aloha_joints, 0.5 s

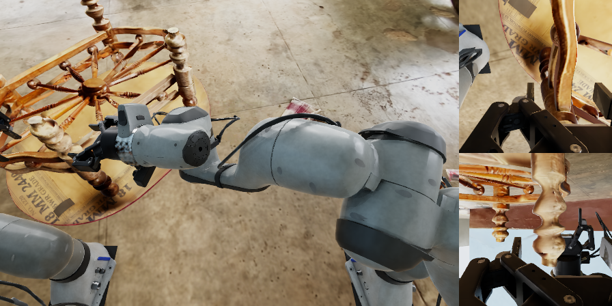R joints 93 34 -34 -90 -48 199 62, 230 362 399, 27 90 -33, -96 29 1, 83. L joints -13 -61 35 -149 16 92 99, 246 588 343, 1 -25 -97, 100 -4 2, 66. Camera -108 -8 906, 51 1 -86, 1 -100 -1
[-0.225, -1.059, 0.614, -2.593, 0.280, 1.605, 1.732, 0.75, 1.632, 0.594, -0.589, -1.575, -0.832, 3.473, 1.078, 0.95]

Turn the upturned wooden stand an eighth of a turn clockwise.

[-0.225, -1.057, 0.612, -2.593, 0.280, 1.605, 1.732, 0.75, 1.685, 0.566, -0.641, -1.630, -0.814, 3.487, 1.063, 0.95]
